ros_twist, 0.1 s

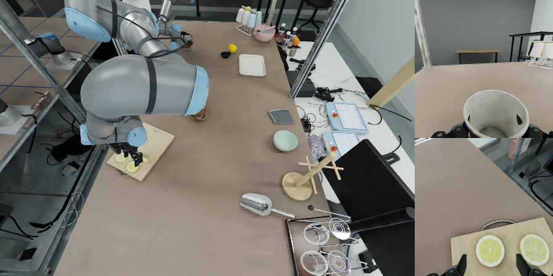R -7 -656 69, -21 -31 -93, -82 58 -1, 84. L 132 612 68, 21 93 -31, 97 -23 0, 77. Camera 413 -1070 914, -3 57 -82, 100 6 1

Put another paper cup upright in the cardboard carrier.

right_twist: {linear: {x: 0.000, y: 0.000, z: 0.000}, angular: {x: 0.00, y: 0.00, z: 0.00}}
right_gripper: {position: 0.084}
left_twist: {linear: {x: -0.003, y: 0.000, z: 0.059}, angular: {x: 0.00, y: 0.00, z: 0.00}}
left_gripper: {position: 0.078}
